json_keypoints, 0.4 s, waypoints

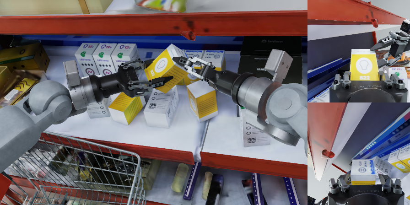R 613 -36 218, 62 78 -12, 39 -44 -81, 73. L 620 10 200, 47 -88 -9, -87 -45 -18, 54. Camera -3 -188 705, 68 28 -68, 20 -96 -20
{"right": {"points": [539.0, -129.4, 232.9, 594.9, -15.7, 255.6, 631.6, -56.9, 180.6]}, "left": {"points": [563.6, 114.6, 210.7, 588.1, -7.3, 193.4, 652.7, 26.3, 206.6]}}

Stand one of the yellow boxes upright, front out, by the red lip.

{"right": {"points": [548.0, -119.8, 231.3, 604.1, -6.2, 253.8, 640.6, -47.4, 179.0]}, "left": {"points": [556.8, 105.9, 211.8, 583.4, -14.9, 194.6, 643.9, 16.5, 207.1]}}
